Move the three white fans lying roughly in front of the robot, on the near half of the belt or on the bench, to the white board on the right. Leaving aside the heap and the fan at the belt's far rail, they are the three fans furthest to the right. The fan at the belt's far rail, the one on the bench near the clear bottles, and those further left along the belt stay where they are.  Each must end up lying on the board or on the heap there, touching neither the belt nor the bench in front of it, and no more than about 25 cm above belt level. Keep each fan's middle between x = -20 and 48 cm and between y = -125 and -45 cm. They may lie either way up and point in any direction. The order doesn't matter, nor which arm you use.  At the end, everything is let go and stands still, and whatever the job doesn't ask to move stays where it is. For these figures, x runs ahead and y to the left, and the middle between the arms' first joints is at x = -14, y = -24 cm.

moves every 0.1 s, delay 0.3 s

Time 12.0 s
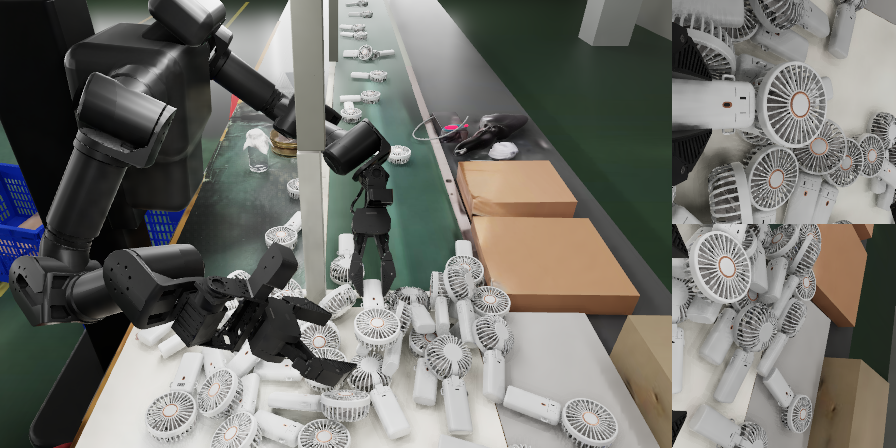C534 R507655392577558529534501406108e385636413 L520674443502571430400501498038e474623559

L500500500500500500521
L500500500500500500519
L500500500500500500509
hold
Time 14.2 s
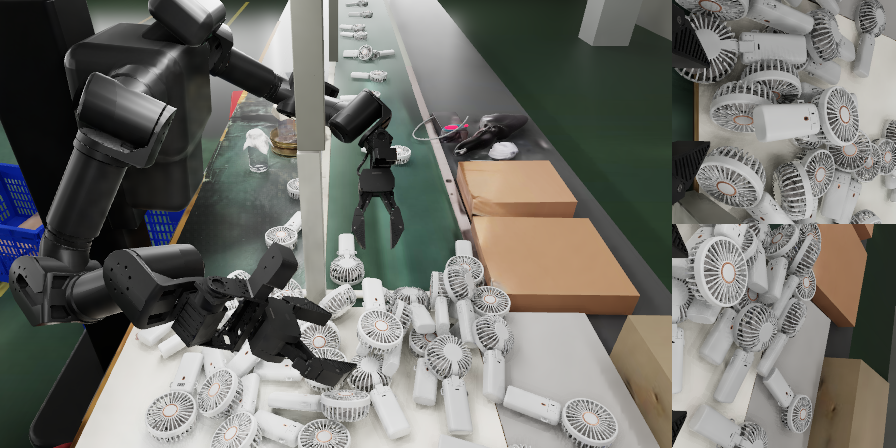C534 R507655392577558529534501406108e385636413 L525668475502571430400501498058e472620587

L486511529500500500506
L487511529500500500508
L488512530500500501505
L489512531500500501506
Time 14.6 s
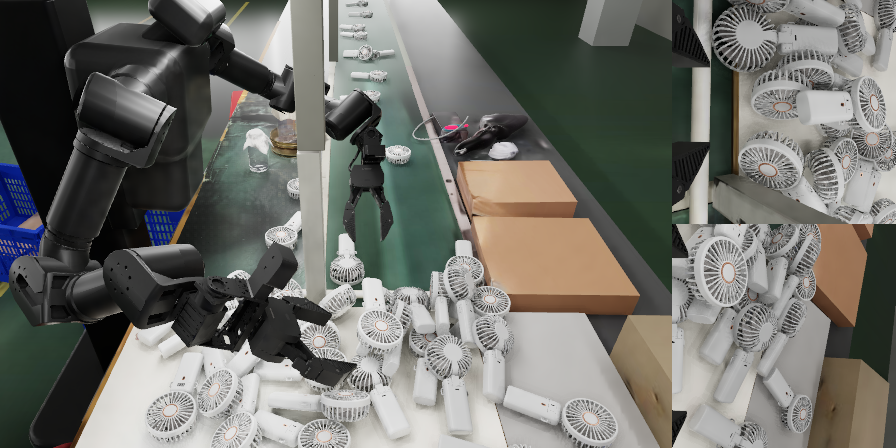C534 R507655392577558529534501406108e385636413 L520672488503571430400502498061e466621598

L490512531500500501505e479502520
L490512531500500500505e479501518
L490513531
L492512530
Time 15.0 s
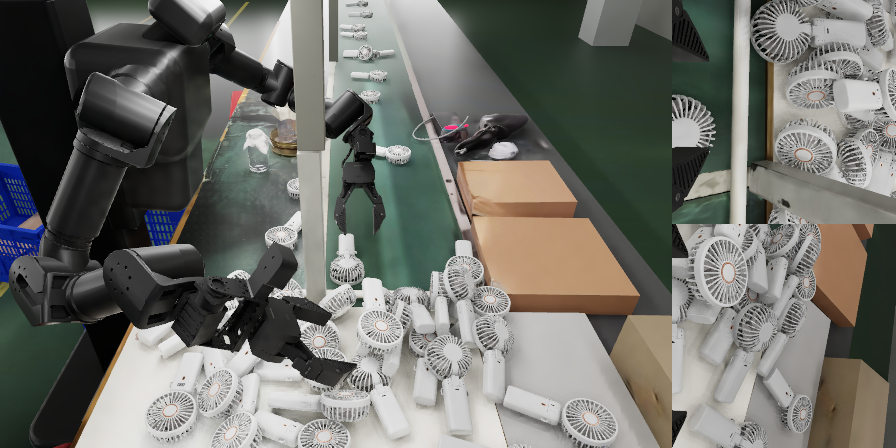C534 R507655392577558529534501406108e385636413 L516676501503571430400501498068e459620608

L494510525
L496508520
L498506512
L498505510
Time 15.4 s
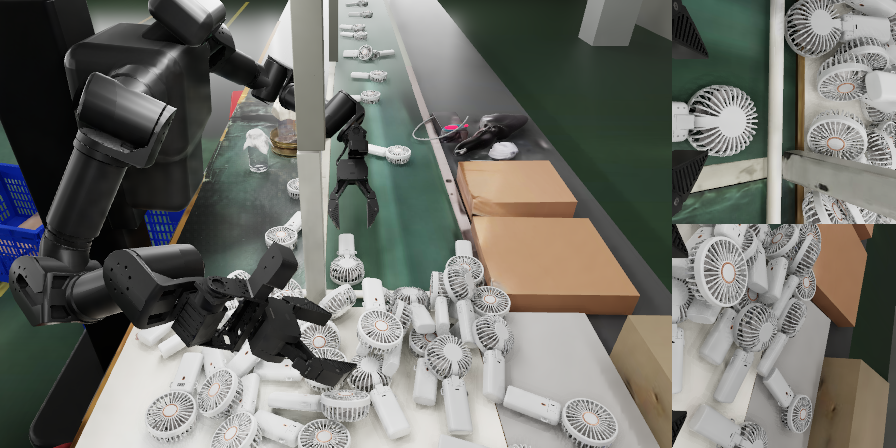C534 R507655392577558529534501406108e385636413 L512681512503571429400502498072e451619615

L498505511
L498506512
L498504509
L498503508
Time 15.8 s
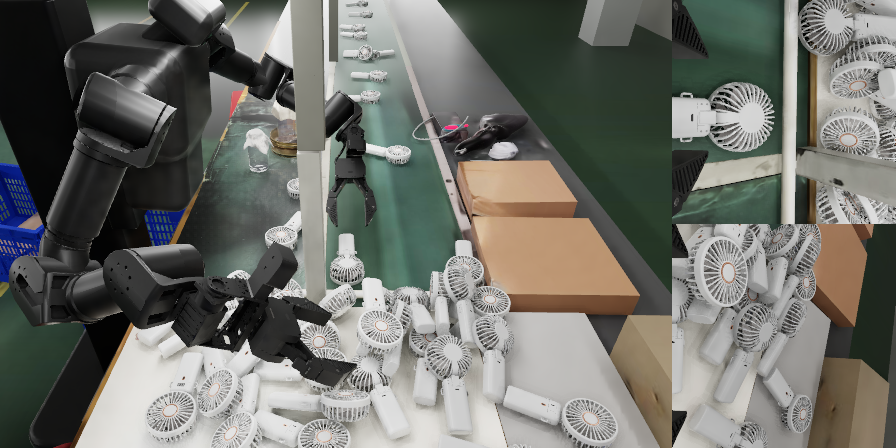C534 R507655392577558529534501406108e385636413 L511682517503571429400502498072e449618618

L498504508
L498504509
L499504508
L500502505
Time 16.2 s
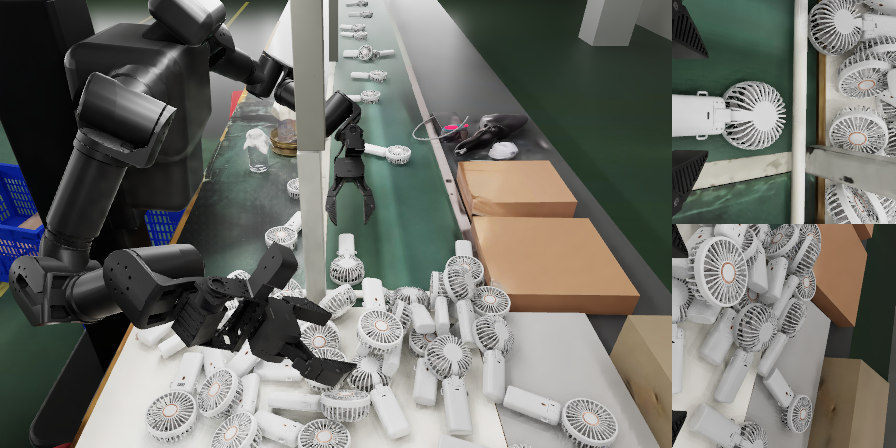C534 R507655392577558529534501406108e385636413 L511684521503571429400502498072e447617619

L499502502
hold
hold
hold
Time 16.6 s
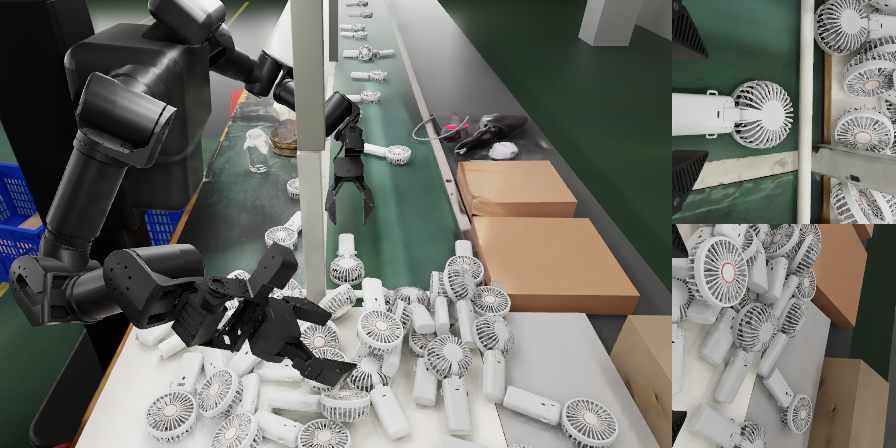C534 R507655392577558529534501406108e385636413 L510685523503571430400502498072e446617620

hold
L496509498501501501500
L492517495501503501500
L492520492500503501500
L495519494
L497516496
L498509497
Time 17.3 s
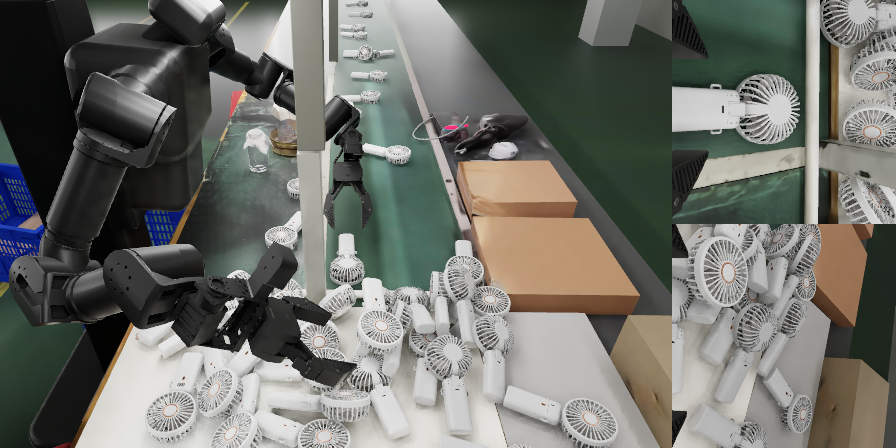C534 R507655392577558529534501406108e385636413 L509689522501572430400501500072e447618619

L499507497
L500507497
L499508497
L500508498
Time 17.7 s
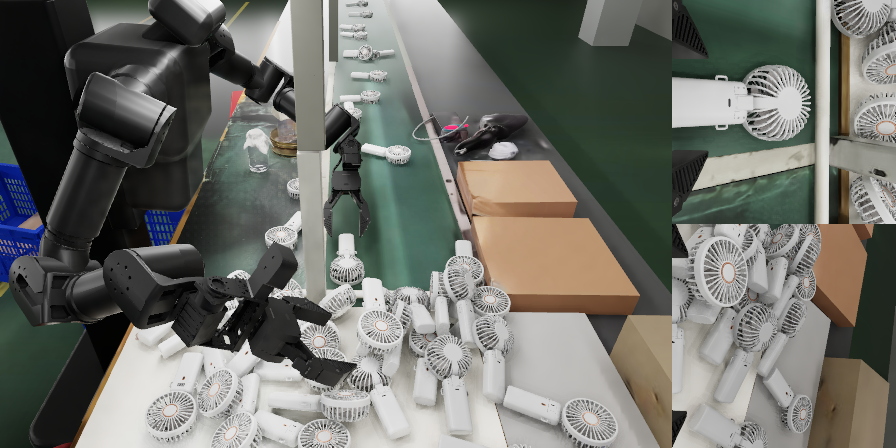C534 R507655392577558529534501406108e385636413 L508694521500572430400501501072e447621617

L500508497
L499508497
L499505498
L500502499
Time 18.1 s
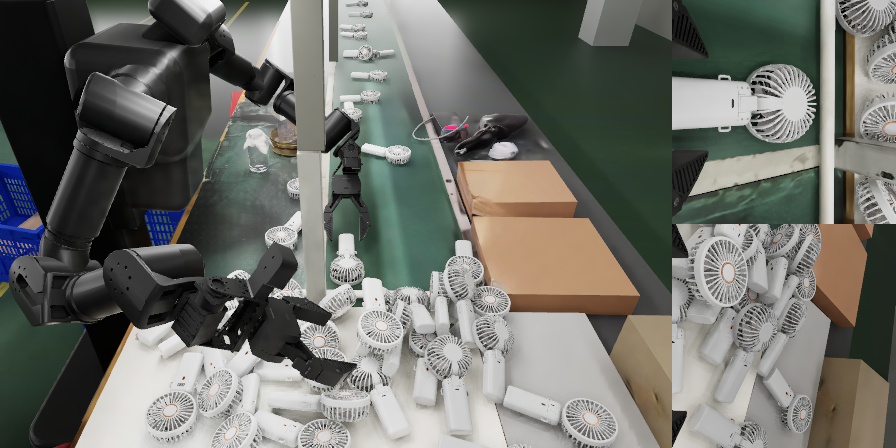C534 R507655392577558529534501406108e385636413 L508697520500572430400501501072e447622616

hold
L500500498
L500500498
hold
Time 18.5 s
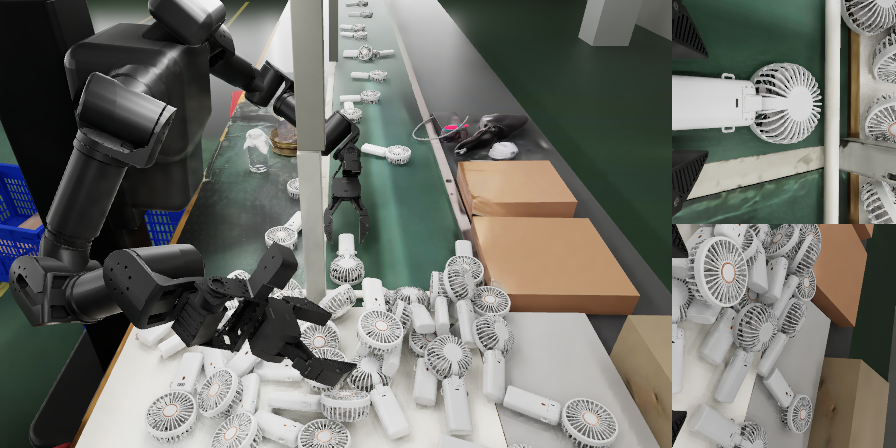C534 R507655392577558529534501406108e385636413 L508699520500572430400501501072e447623615

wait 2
L500500500500500500460
L500500500501500500460
L500500500501500500460
L500499499500500500460
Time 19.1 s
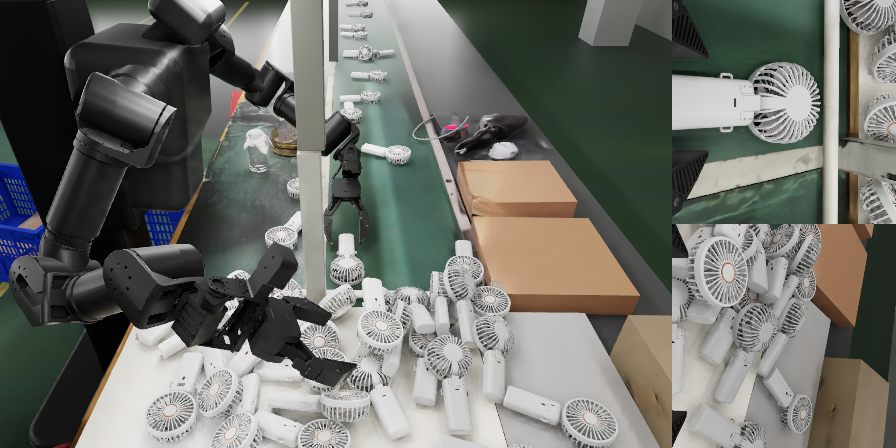C534 R507655392577558529534501406108e385636413 L508699519500572430400501501072e447623615

L500499499500500500463
L500499499500500500463
L503492499500500500463
L506485499
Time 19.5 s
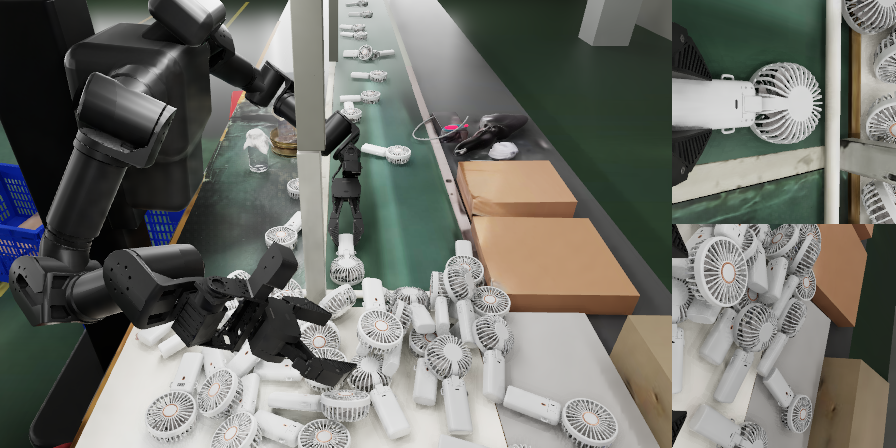C534 R507655392577558529534501406108e385636413 L508699520500572431400501500038e447623615

L512475497
L515469494500499500490
L517467488499497499490
L517470483499496499490
